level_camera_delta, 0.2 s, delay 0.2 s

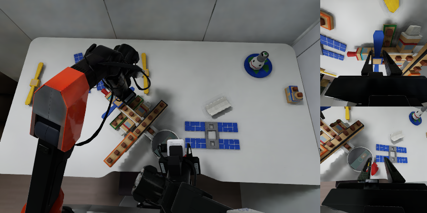R 66 568 60, 17 65 74, 97 -25 0, 32. L -136 634 242, -1 100 -1, 75 0 -66, 26. Camera 690, 0 95 32, 100 0 0

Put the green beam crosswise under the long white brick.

R500500500500500500501 L500485501502500499501
